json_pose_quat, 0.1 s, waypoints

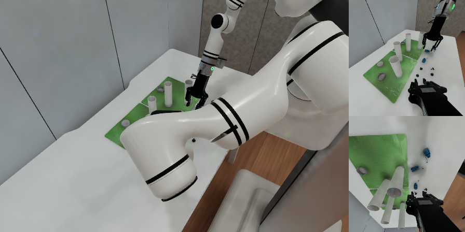R 327 -40 84, 4 47 -88, -100 6 -2, 38. L 306 142 62, 35 -56 -75, -85 -52 -1, 26. Camera 22 571 747, 37 -57 -73, -84 -54 0
{"right": {"position": [0.327, -0.040, 0.084], "rotation": [0.182, -0.668, 0.704, 0.160], "gripper": 0.038}, "left": {"position": [0.306, 0.142, 0.062], "rotation": [0.169, 0.814, -0.461, 0.311], "gripper": 0.026}}

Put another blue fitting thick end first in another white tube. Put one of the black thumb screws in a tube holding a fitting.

{"right": {"position": [0.326, -0.039, 0.078], "rotation": [0.170, -0.680, 0.695, 0.161], "gripper": 0.037}, "left": {"position": [0.307, 0.136, 0.063], "rotation": [0.171, 0.813, -0.462, 0.309], "gripper": 0.025}}
